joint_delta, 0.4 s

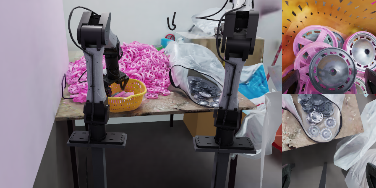R joints -14 78 99 -85 -6 -12, 274 -280 306, 44 -1 -90, -1 -100 1, 98. L joints -3 90 57 -42 1 -51, 321 210 68, 26 -3 -97, 72 -66 21, 82. Camera -869 18 554, 92 6 -38, 6 -100 1

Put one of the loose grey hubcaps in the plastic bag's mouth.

L499513486532499492501
